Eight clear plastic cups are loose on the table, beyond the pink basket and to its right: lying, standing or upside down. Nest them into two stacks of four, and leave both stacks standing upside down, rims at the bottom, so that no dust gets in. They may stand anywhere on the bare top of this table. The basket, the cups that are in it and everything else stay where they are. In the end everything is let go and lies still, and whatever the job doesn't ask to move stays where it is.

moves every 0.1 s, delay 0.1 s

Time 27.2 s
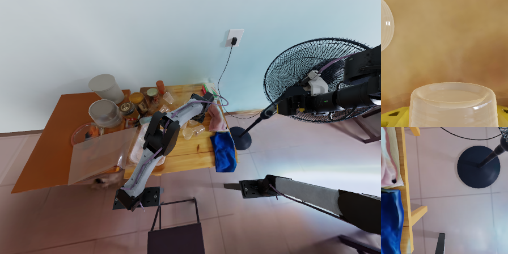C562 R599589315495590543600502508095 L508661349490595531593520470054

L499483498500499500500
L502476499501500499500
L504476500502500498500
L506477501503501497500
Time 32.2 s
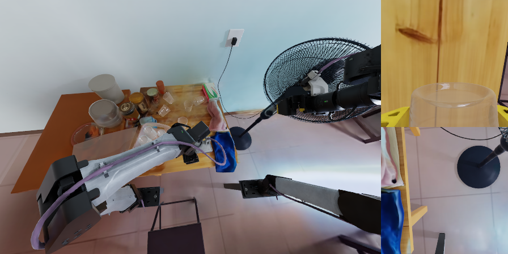C562 R599589315495590543600502508095 L503644284519598506519502402054

L506551501495507497500
L507534502497505496500
L506524501499504497500
L503520501499503498500
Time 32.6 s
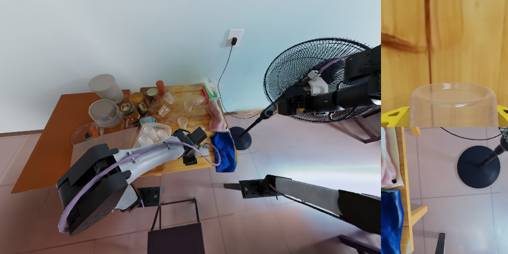C562 R599589315495590543600502508095 L504657285520598503514501401054

L500519499498502500500
L498519497497502502500
L497518496496502502500
L496517495496502502500
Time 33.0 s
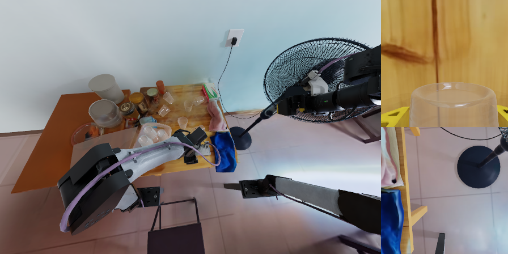C562 R599589315495590543600502508095 L506657286523597506513503401054

L496517495496502502500
L496517495496501502500
L496517494495501502500
L496517494495501502500
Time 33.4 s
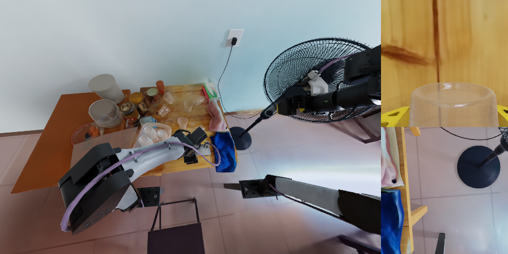C562 R599589315495590543600502508095 L506657286523597506512503401054

L495517494495501503500
L496517494495501503500
L495517494495501503500
L496516494495501502500
L496516494495501502500
L496516494495501502500
L496516494495501502500
L496516494495501502500
L496516494495501502500
L496514494496501502500
L497508495497501501500
L500503498
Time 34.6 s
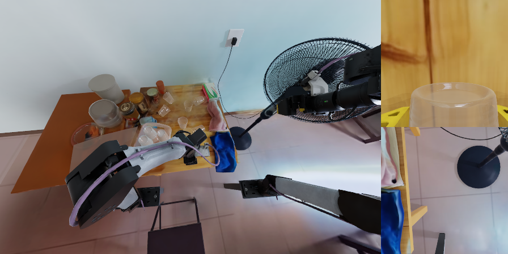C562 R599589315495590543600502508095 L505661285520598503512501401054

hold
hold
R492498499501496501500 L499501498498500500522
R484497498503492502500 L497502496497500501522
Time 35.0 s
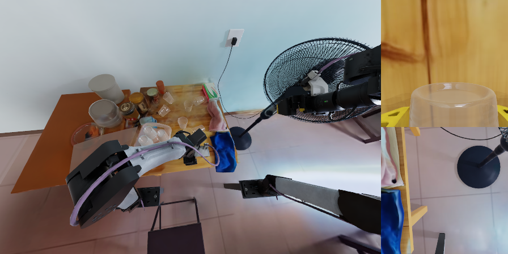C562 R599589315495590543600502508095 L504661285520598503511501401058

R468506495507484504500 L496487497498500501513
R453514493510477505500 L494473498498499500500
R440524487513470507500 L489451499499495499500
R435525487515466509500 L487430502501492496500
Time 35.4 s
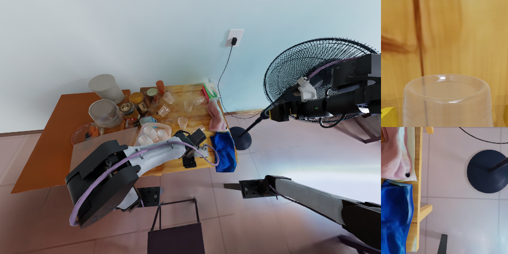C562 R590593312486589544597505522095 L502660284518598500512498401075

R433527488517463511500 L476417503502487494500
R433526490518461513500 L464416500500482494500
R432524490520460515491 L452422498499478494500
R432522490521459516491 L448426496498475494500
